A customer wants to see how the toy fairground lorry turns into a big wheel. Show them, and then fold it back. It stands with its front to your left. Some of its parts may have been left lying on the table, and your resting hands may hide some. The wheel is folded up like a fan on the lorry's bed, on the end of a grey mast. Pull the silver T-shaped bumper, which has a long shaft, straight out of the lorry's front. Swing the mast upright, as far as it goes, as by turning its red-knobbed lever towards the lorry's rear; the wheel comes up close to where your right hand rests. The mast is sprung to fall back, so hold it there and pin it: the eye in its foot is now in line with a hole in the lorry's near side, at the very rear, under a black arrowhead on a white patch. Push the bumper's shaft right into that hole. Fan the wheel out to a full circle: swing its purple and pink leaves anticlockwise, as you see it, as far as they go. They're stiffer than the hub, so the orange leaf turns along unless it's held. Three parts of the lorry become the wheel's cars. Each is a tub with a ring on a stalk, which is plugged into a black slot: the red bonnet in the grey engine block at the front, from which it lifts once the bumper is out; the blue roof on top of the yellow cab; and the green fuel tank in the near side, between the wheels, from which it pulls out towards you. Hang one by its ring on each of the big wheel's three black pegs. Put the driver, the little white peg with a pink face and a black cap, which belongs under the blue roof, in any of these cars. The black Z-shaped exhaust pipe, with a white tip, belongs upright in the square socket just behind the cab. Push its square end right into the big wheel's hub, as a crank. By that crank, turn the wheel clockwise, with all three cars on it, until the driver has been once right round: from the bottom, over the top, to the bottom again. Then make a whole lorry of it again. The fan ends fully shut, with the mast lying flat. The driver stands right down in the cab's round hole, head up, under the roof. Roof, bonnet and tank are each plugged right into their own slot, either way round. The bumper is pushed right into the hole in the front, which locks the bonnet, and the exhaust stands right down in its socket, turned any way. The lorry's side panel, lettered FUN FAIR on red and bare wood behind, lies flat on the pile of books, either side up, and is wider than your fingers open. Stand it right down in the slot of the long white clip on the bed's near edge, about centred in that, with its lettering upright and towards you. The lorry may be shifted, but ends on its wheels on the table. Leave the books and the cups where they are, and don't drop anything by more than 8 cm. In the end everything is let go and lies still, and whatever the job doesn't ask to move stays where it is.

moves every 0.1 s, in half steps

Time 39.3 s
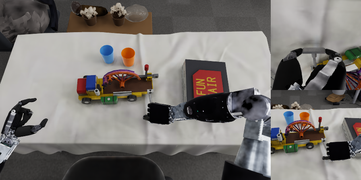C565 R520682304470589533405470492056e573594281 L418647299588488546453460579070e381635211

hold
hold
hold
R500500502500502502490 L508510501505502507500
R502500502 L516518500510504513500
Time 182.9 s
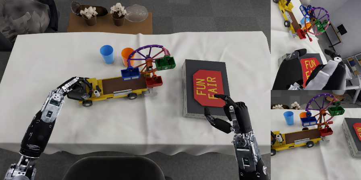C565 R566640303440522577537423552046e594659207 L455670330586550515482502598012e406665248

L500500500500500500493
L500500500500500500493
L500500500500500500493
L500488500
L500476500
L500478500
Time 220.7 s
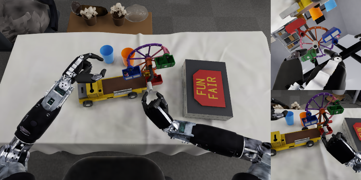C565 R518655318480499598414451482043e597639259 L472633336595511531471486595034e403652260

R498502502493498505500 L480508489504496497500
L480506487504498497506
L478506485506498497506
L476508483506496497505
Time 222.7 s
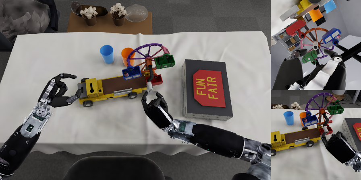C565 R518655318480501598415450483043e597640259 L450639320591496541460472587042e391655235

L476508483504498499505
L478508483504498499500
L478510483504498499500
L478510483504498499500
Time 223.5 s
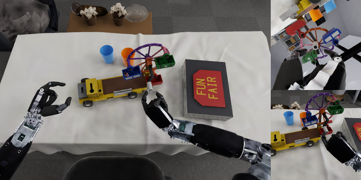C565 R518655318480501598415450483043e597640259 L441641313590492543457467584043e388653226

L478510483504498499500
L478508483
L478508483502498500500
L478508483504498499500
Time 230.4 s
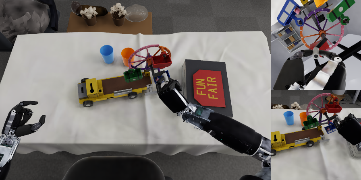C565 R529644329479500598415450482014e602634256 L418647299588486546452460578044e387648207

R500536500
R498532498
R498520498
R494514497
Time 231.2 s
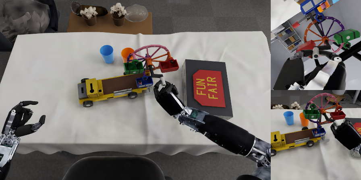C565 R527650328480500598415450482014e600637257 L418647299588486546452460578044e387648207

R494512497
R494512497
R494512497
R496508499
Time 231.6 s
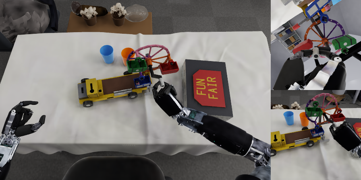C565 R526652328480500598415450482014e600638257 L418647299588486546452460578044e387648207

R498506498
R500504498
R500504498
R500504498
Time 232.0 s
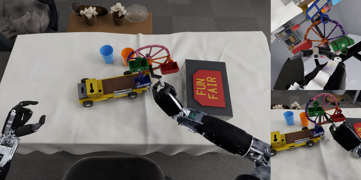C565 R526652328480500598415450482014e600638257 L418647299588486546452460578044e387648207

R500504498
hold
hold
R483512496
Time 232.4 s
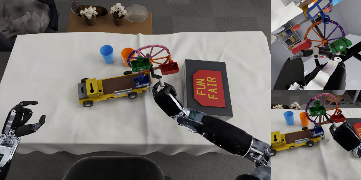C565 R526653328480500598415450483014e599639257 L418647299588486546452460578044e387648207

R469520494
R460516491
R458506491
R457496492
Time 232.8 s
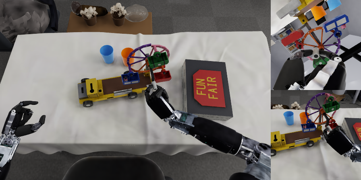C565 R519655327480500598415450483014e595642260 L418647299588486546452460578044e387648207

R457488492
R463476493
R465468493
R471460494
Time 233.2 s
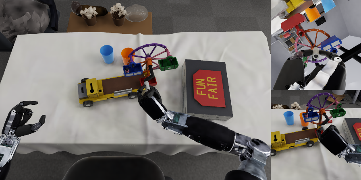C565 R512652325480502598415450484014e592643263 L418647299588486546452460578044e387648207

R477452495
R490448499
R496446503
R509450505
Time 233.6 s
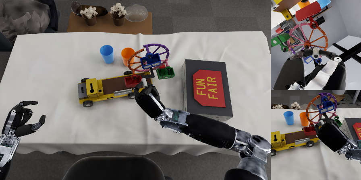C565 R510644325479502598415450483014e592641265 L418647299588486546452460578044e387648207

R517450506
R527456508
R534462510
R540472511
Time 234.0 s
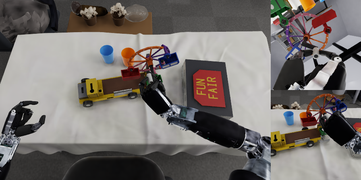C565 R515638326479502598415450483014e595636263 L418647299588486546452460578044e387648207

R544478510
R546490510
R544500510
R540512511
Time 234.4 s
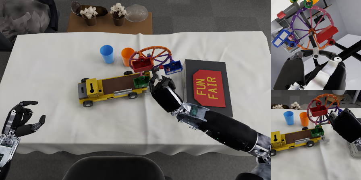C565 R523637327478500598416449481014e600634259 L418647299588486546452460578044e387648207

R538520511
R534530510
R527536506
R515538504
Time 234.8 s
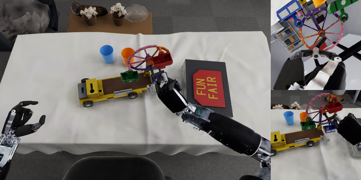C565 R528643328479500598416450482014e602635256 L418647299588486546452460578044e387648207

R506540503
R494540501e490530497
R488538498e486532500
R477532497
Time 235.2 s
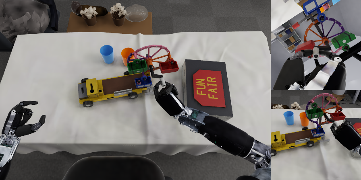C565 R527651328479500598415450482014e600640255 L418647299588486546452460578044e387648207

R471528496
R481514496
R481506496
R477504497
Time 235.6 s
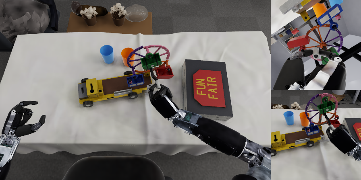C565 R522655327480500598415450483014e597643257 L418647299588486546452460578044e387648207

R473506496
R484502498
R488498498
R488496498
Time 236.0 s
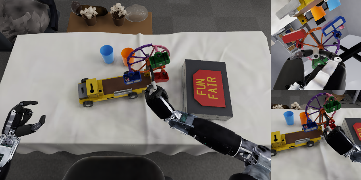C565 R519656327480500598415450483014e595645258 L418647299588486546452460578044e387648207

R486496498
R486494498
R488494498
R488494500
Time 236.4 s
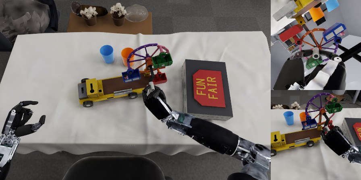C565 R517655326480501598415450483014e594645259 L418647299588486546452460578044e387648207

R488494500
R490494499
R494496499
R498496500
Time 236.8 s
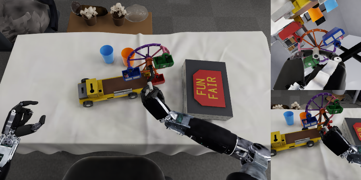C565 R516655326480500598415450483014e593646260 L418647299588486546452460578044e387648207

R498496500
R498496500
R498496500
hold
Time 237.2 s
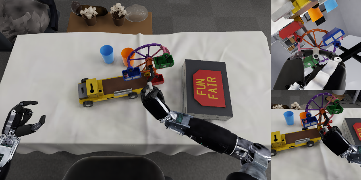C565 R516655326480501598415450483014e593645260 L418647299588486546452460578044e387648207

hold
hold
hold
hold
R500498500500502500540 L511498505496500501500
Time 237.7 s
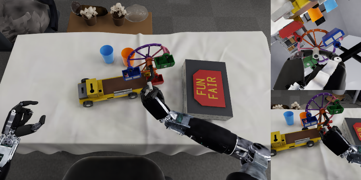C565 R516655326480501598415450483017e593645260 L419647299587487547452460578044e387648207

R500498500500502500540 L521498509494502499500
R500500500500500500536 L528496510494502499500
R500502500500500500518 L528496510494502499500
R502502502500500500509 L527496508494502499500
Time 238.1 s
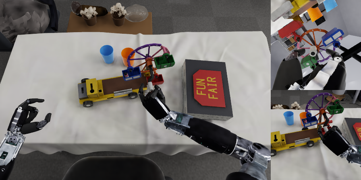C565 R515654326480500598415450483054e593645260 L424647301588488546453465581044e387649209

R503502496 L526496511494502499496
R505502489 L526494513494502501500
R504500485 L526494515494502501500
R504502485 L526494513494502501500
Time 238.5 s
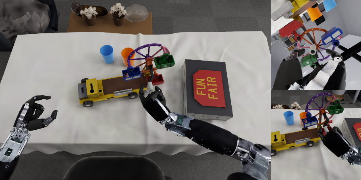C565 R516654324480500598415449483055e594645259 L429646304588491546454469583044e387649212

R504502487 L526494513492502501500
R504504487 L526494513492502501500
R504504485 L526492513494502501500
R505504489 L519494508
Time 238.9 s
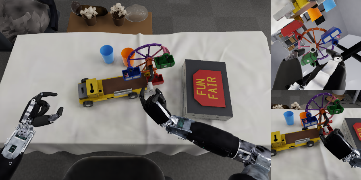C565 R516654321480500598415449483055e595645258 L434646306589494545455473585044e386650216

R505502489 L517494510496502503500
R504502487498500502500 L522496513493502505500
R504502485 L526494515494502503500
R506502485496500503500 L526494515494502503500
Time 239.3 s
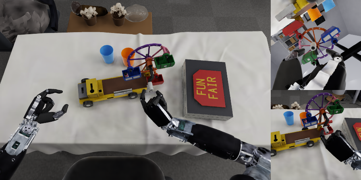C565 R517654319480501598416448483055e596645256 L439645309589499545456476587044e386650220

R506502485 L524494515492502503500
R506504485498500502500 L524494515494504503500
R506504485498500502500 L526494515494504503500
R505504489 L517496510
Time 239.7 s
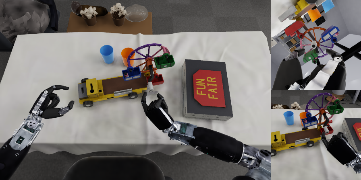C565 R518654316480501598417446483055e597645255 L443644312590503543459480589044e387651225

R505502491497500504500 L515496510496502503493
R507500489495500509500 L520498513493502505493
R508500487495498509500 L524494515493502505500
R509500489495498509500 L524494515495502505500
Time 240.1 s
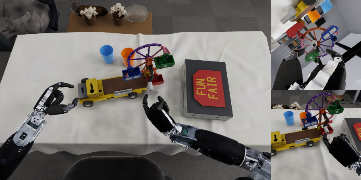C565 R519654314478503598421441485055e599645253 L448644315591508541461483590039e388651230

R509500491495500509500 L524494517495502505500
R509500491495500509500 L524496517495502505500
R509500489495500509500 L524494517495504505500
R507500493497500504500 L517496510494502503500
